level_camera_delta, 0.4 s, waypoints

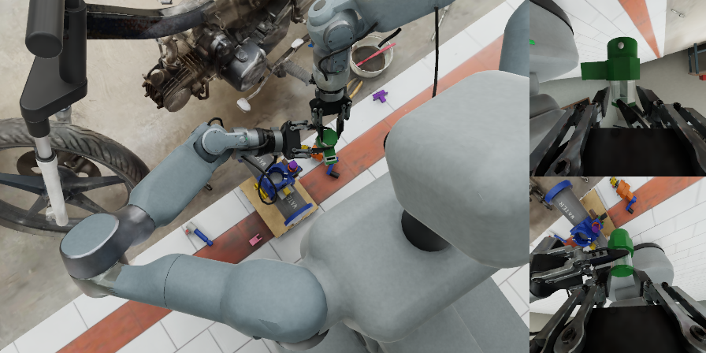R 157 967 348, 10 88 -47, 98 -2 17, 38. L 156 988 353, 95 27 15, -9 -21 97, 46. Camera 1376, 0 97 25, 100 0 0

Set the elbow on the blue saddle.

R500499500500500500462 L490498498500500500504
